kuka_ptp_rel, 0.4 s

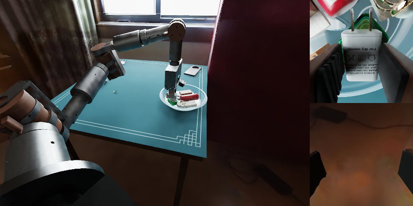R joints -102 78 112 -98 24 45 -11, 651 -465 -364, 73 -1 -69, 1 -100 3, 72. L joints -15 49 -5 -84 -101 104 9, 635 375 59, 0 0 -100, -92 -39 0, 30. Torso joints 155. Base. Head 41 37. Camera 133 49 439, 61 53 -59, 65 -76 -1

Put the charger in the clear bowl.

L: PTP_REL {A1 0.66, A2 -0.28, A3 0.14, A4 -0.54, A5 0.38, A6 -0.63, A7 -0.05}
L: GRIP(42.3)
